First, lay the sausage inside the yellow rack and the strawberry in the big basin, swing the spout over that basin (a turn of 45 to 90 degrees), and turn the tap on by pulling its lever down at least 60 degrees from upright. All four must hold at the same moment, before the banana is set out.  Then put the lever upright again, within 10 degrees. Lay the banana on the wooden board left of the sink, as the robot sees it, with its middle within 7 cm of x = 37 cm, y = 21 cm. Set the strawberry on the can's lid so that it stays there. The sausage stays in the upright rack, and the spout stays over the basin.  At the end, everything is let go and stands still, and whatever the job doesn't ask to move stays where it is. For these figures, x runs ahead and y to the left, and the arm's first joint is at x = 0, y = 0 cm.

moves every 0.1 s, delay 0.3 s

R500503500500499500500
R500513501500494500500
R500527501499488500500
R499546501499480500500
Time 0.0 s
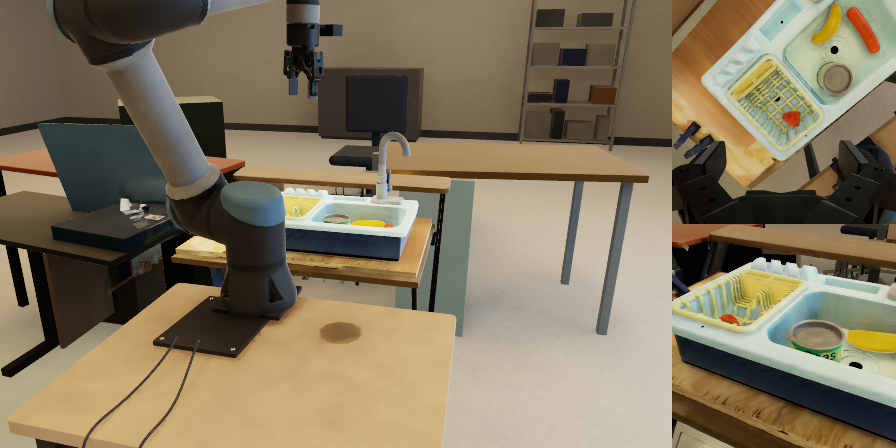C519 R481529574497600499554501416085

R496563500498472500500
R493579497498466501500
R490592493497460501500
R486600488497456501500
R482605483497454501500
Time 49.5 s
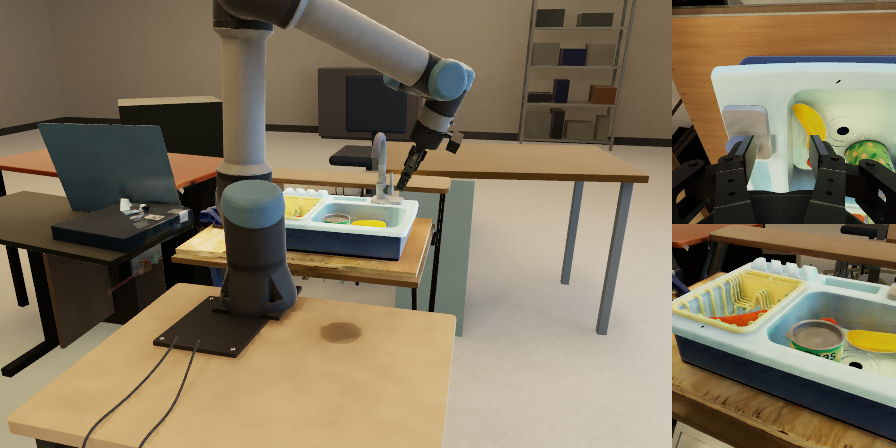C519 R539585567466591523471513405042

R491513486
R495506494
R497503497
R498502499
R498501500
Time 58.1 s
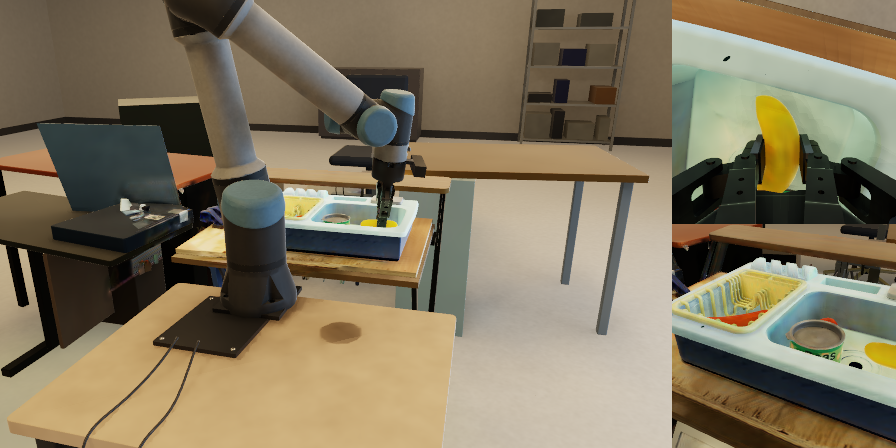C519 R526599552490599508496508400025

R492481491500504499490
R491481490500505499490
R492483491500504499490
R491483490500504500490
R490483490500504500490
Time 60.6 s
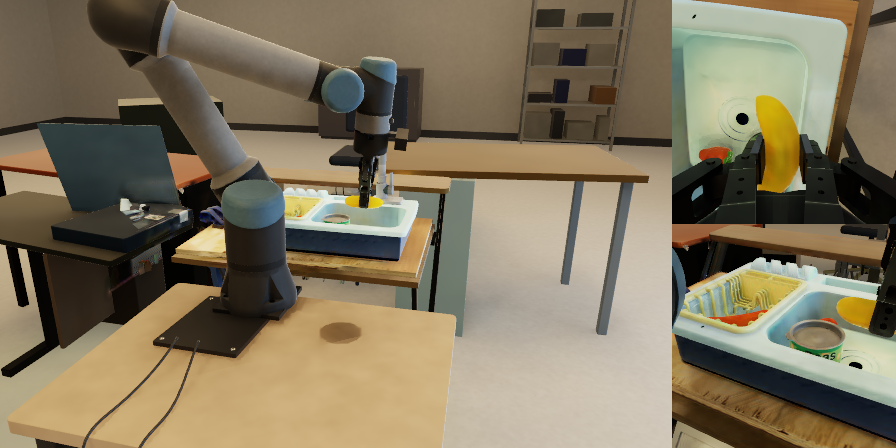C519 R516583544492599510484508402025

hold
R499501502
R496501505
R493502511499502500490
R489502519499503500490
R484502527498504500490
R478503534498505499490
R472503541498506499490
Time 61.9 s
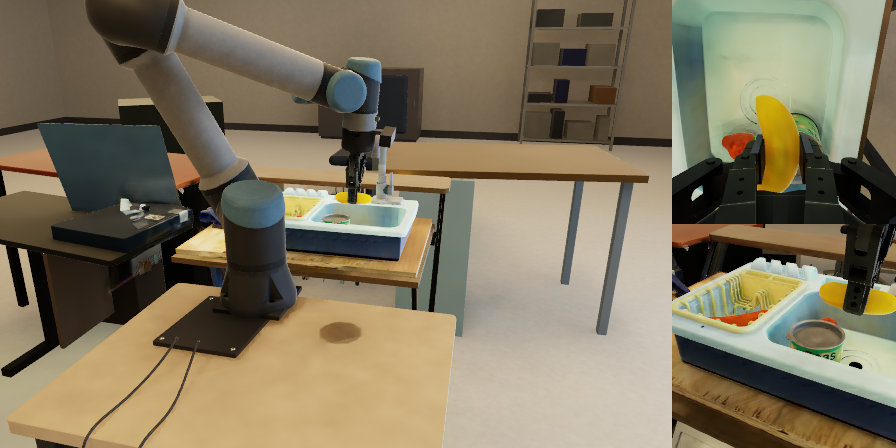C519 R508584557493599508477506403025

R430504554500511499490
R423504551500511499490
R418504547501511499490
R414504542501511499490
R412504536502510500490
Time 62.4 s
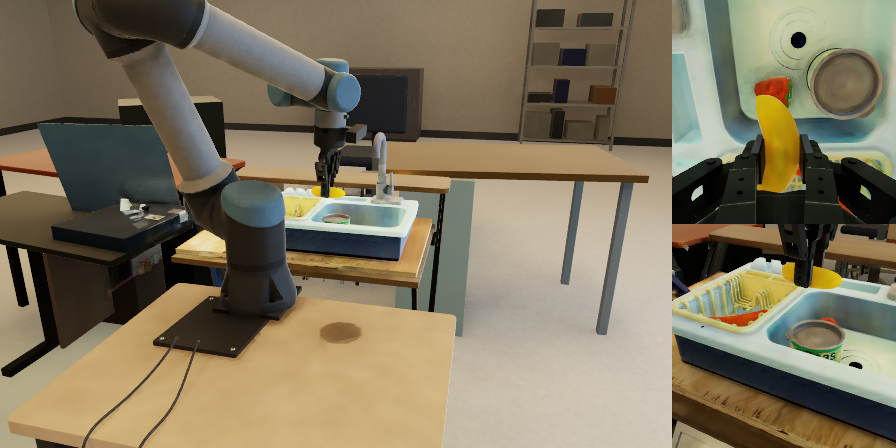C519 R490585573495600507466505406025

R412504530502510500490
R413504524502510501490
R417504517502509501490
R422504512502508501490
R430504507502507501490
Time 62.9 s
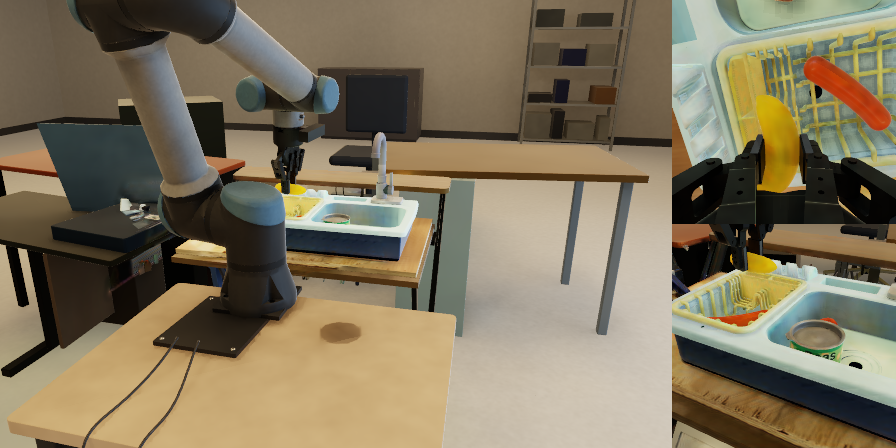C519 R462587586497599510455507411025

R439503504501506501490
R451502502501505501490
R464502501501503501490
R477501500
R487501500
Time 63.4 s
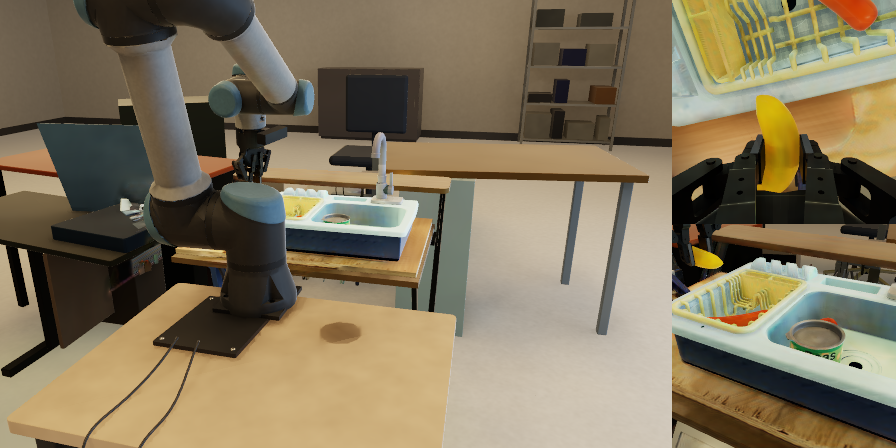C519 R443588588496599511449508415025

R493500500
R496500500
R498500499
hold
hold
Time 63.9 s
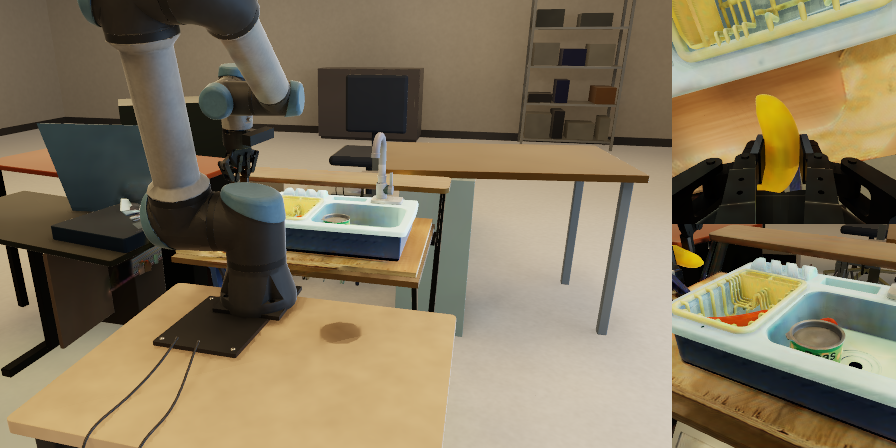C519 R438588589496599512447508415025

hold
R500506501
R500512503500501500490
R501514503
R501518503500502500490
R501521503
R501519503
R502521503499502500490
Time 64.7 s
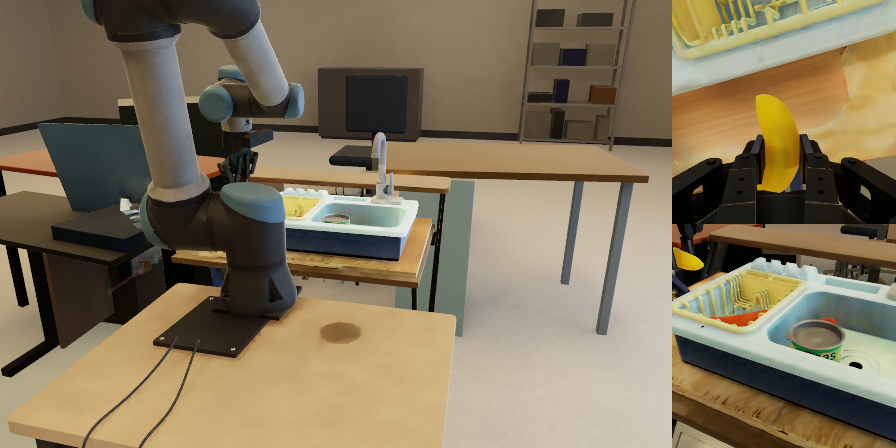C519 R438590590496599513447509416025

R502522504
R502520503
R502521503499502500490
R502522503
R502520503500503500490
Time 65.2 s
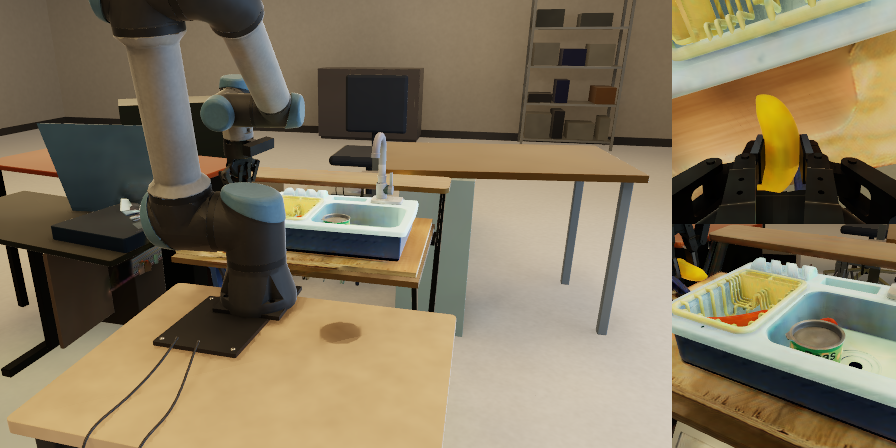C519 R438596591496599512445508417025

R502521503
R502522503
R502519502
R502521502
R501522502
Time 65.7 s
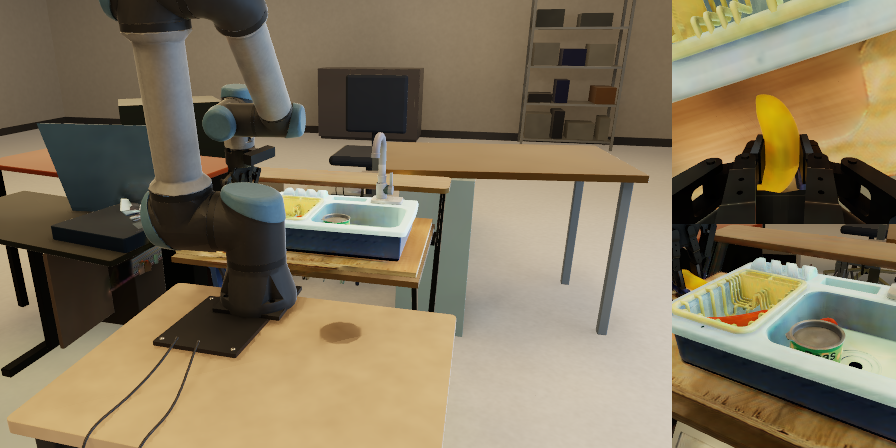C519 R438601592496599513444509418025

R501520501
R501521501
R500522501
R500520500
R500517500
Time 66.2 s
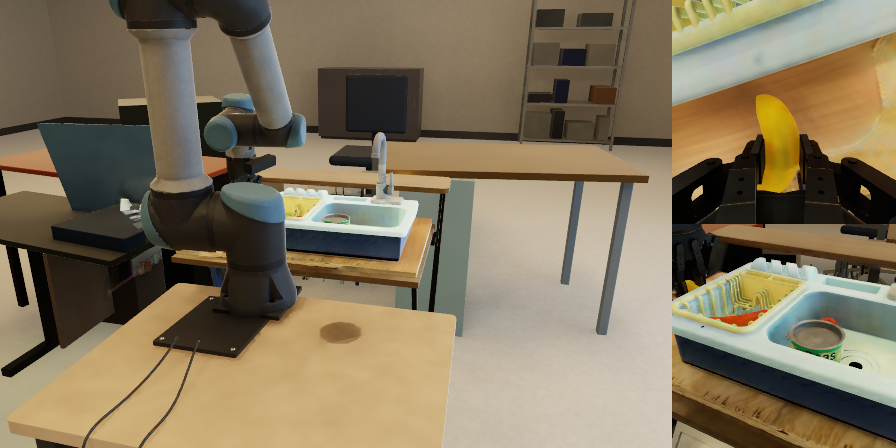C519 R438607594497599513443509418025

R500514499
R500510499
R500507498
R500504498
R501503498
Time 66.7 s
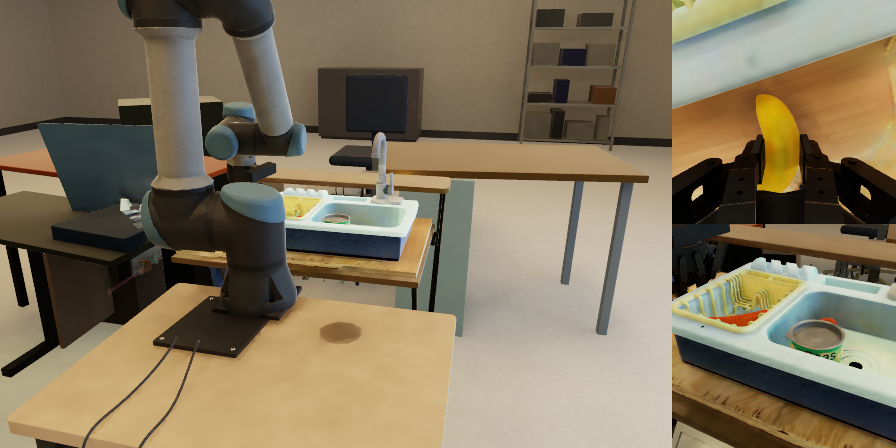C519 R438611594497599513443509418025

R501502498499501500515
R501502498499501500515
R501502498499501500515
R500501499499501500515
R500501499499500500515
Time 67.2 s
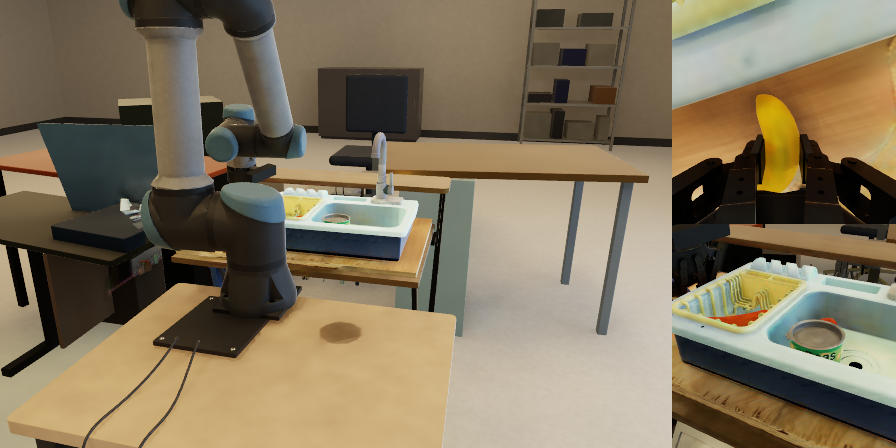C519 R438612594497599513443509418025

hold
hold
hold
hold
R500499502
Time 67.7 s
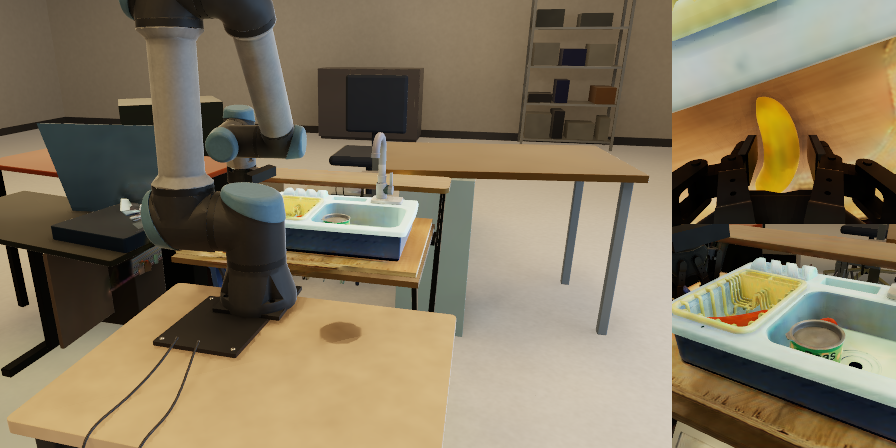C519 R438613593497599511443507418039

R500499502
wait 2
R500494500
R501488499
R501485498
R501481497
R501479497
R501480498
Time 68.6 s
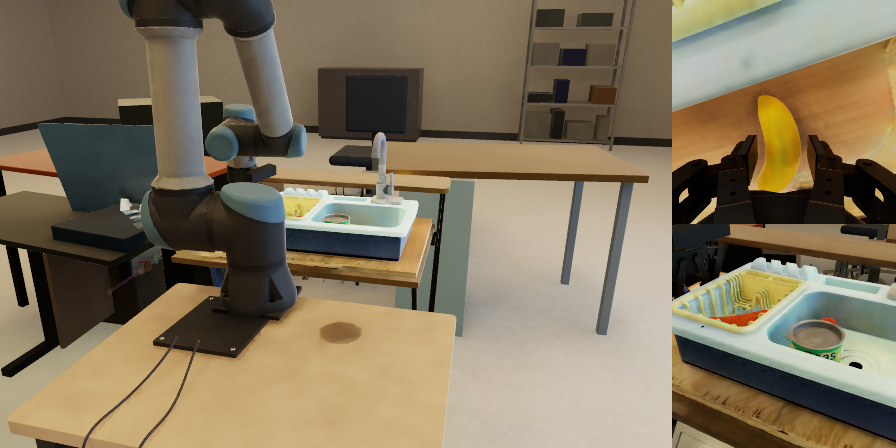C519 R438611593497599511443508418039

R503479498501502500500
R504478498501503501500
R505480498501503501500
R506479498500504501500
R507479498500504502500
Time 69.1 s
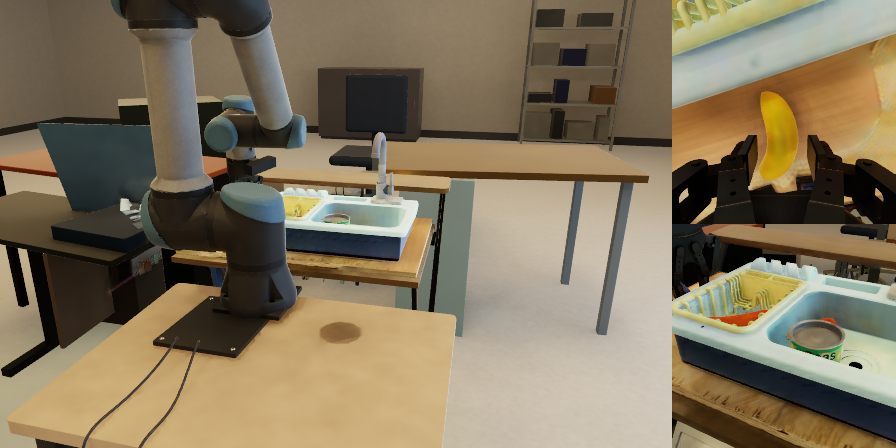C519 R439606593497599512443508418039

R507480498500504502500
R507479498500505502500
R508479498500505502500
R507481498500505502500
R508480498500505502500
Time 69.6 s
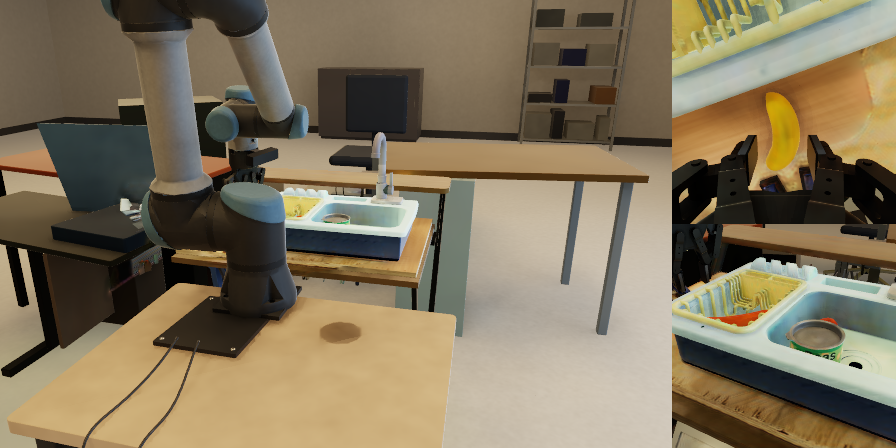C519 R440600592496599512440507420039

R508479498500505502500
R507481498500504501500
R508479498500505501505
R508479498500505502505
R507480498500505502505
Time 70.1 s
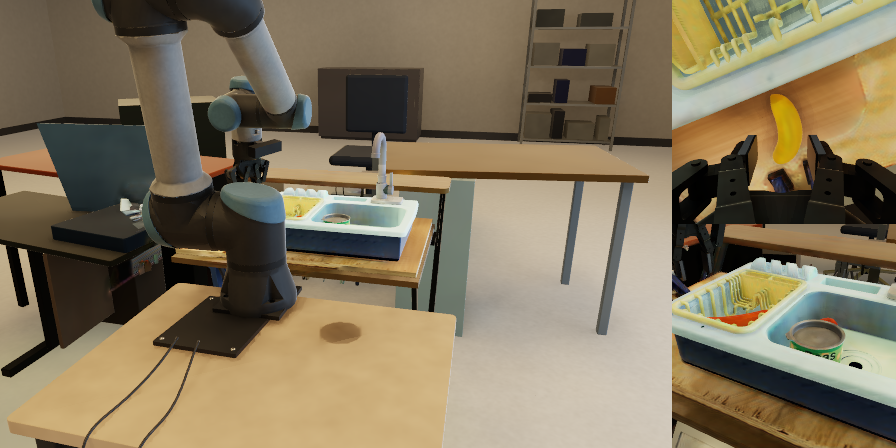C519 R443594592494599512436505423039

R507480498500505502507
R508479498500505502500
R507481498500504502500
R508480498500504502500
R508479498500505502500
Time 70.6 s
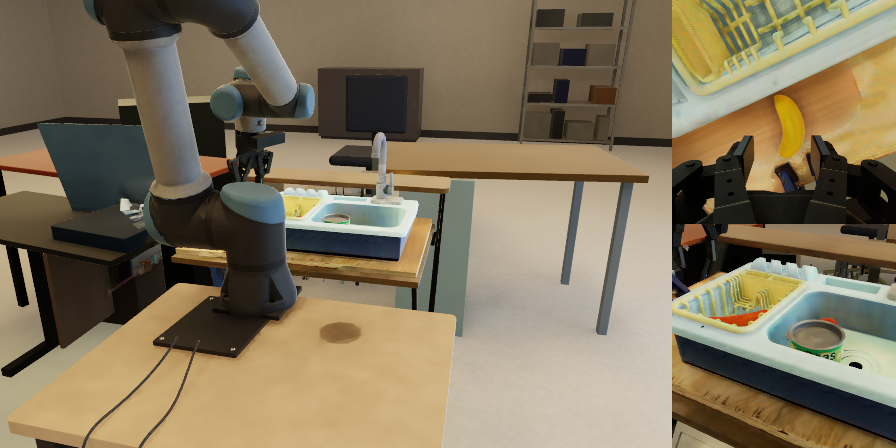C519 R445588591493599511433504426044

R507480498501504501500
R507479498501505501500
R508479498501505502500
R507481498500505502500
R508480498500505502500
